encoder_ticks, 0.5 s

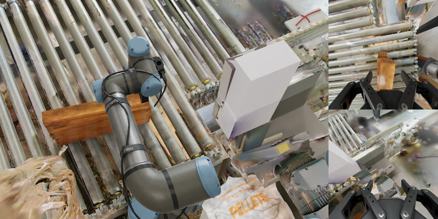R joints -74 -54 -112 -78 83 14, 370 -374 415, 49 -1 -87, -1 -100 1, 87. L joints -62 -80 -105 -82 92 90, 438 393 291, 4 2 -100, -88 -46 -4, 88. Camera -383 172 1640, 49 7 -87, 15 -99 0
1205,1438,779,1160,2990,2213,87,1340,1140,859,1110,3090,3074,88

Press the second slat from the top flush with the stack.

1205,1438,779,1160,2990,2213,87,1350,1188,739,1271,3084,3096,88
